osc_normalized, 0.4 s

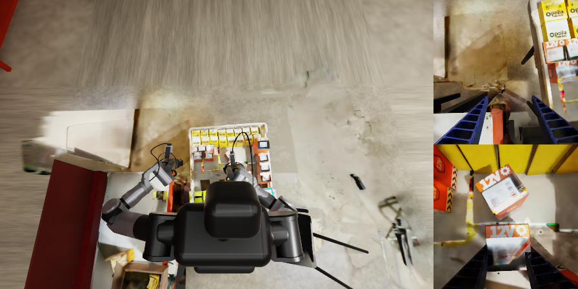R 351 -76 78, 50 7 -87, 14 -99 0, 48. L 373 293 172, 50 -2 -87, -3 -100 0, 70. Camera 71 9 1450, 30 1 -95, 0 -100 -1

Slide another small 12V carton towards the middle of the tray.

[-0.166, 0.275, -0.003, -0.008, -0.002, 0.567, 0.28, 0.000, 0.000, 0.000, 0.000, 0.000, 0.000, -0.35]
